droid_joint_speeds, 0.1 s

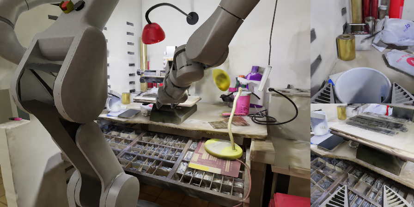R joints -148 -66 1 -129 11 28 -24, 127 -145 138, 70 49 -52, 57 -82 0, 48. L joints 108 13 -4 -127 -16 3 10, 370 304 105, 90 8 -42, 9 -100 0, 83. Camera -619 -460 320, 88 43 -21, 43 -90 -1

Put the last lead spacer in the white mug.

[0.00, 0.00, 0.00, 0.00, 0.00, 0.00, 0.01, 0.58, -0.03, 0.00, 0.01, 0.05, 0.00, -0.03, -0.01, 0.65]
